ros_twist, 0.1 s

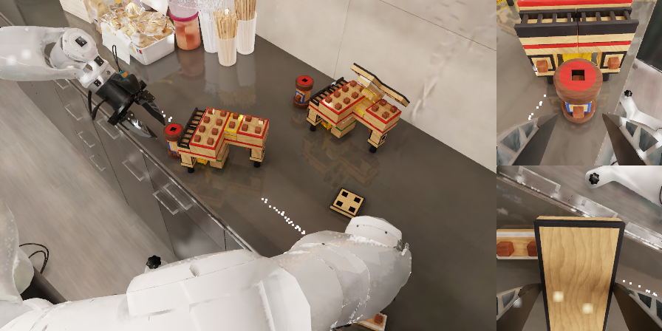R 473 -363 60, 23 10 -97, -41 91 0, 63. L 439 222 80, 34 -62 -71, -88 -48 0, 43. Camera 133 -458 807, 42 46 -78, 74 -67 0

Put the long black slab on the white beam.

right_twist: {linear: {x: -0.028, y: 0.002, z: -0.017}, angular: {x: 0.03, y: 0.01, z: 0.02}}
right_gripper: {position: 0.022}
left_twist: {linear: {x: 0.000, y: 0.000, z: 0.000}, angular: {x: 0.00, y: 0.00, z: 0.00}}
left_gripper: {position: 0.044}
